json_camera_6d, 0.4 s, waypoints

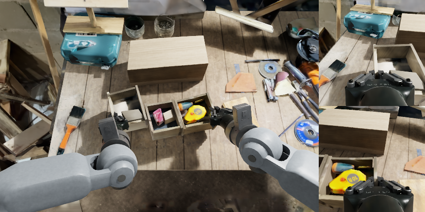R 187 5 818, -19 -33 92, 96 -24 11, 8. L -165 27 805, -21 -39 90, 96 -25 12, 8. Camera 858, 0 -39 -92
{"right": {"position": [0.187, 0.005, 0.818], "rotation": [-0.186, -0.911, -0.367, 0.965, -0.240, 0.106], "gripper": 0.008}, "left": {"position": [-0.165, 0.027, 0.805], "rotation": [-0.180, -0.886, -0.428, 0.961, -0.251, 0.116], "gripper": 0.008}}

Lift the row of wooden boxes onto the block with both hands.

{"right": {"position": [0.190, -0.065, 0.727], "rotation": [-0.181, -0.909, -0.376, 0.966, -0.236, 0.104], "gripper": 0.000}, "left": {"position": [-0.161, -0.043, 0.715], "rotation": [-0.183, -0.885, -0.428, 0.961, -0.253, 0.112], "gripper": 0.000}}
